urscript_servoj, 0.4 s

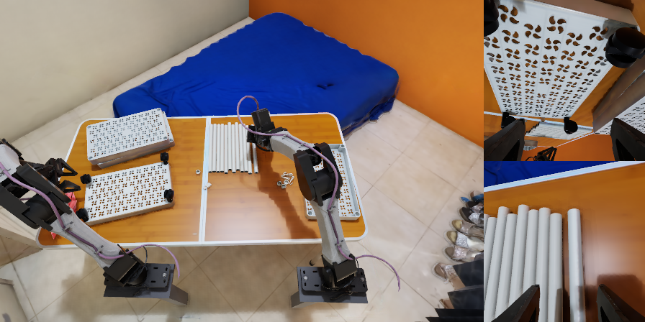R joints 25 134 99 -12 5 25, 551 -66 71, 65 21 -73, 5 -97 -23, 39. L joints 53 122 107 -88 27 -63, 277 555 150, 25 -43 -87, 87 49 1, 61. Camera -137 -37 947, 53 2 -85, 2 -100 -1
servoj([0.4416, 2.3408, 1.7287, -0.2127, 0.0865, 0.4447]) # right
rq_move(143) # right
servoj([0.9314, 2.1318, 1.8677, -1.5301, 0.4690, -1.1000]) # left
rq_move(81) # left

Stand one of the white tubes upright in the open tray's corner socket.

servoj([0.4797, 2.4070, 1.7807, -0.2550, 0.2889, 0.3068]) # right
rq_move(147) # right
rq_move(80) # left
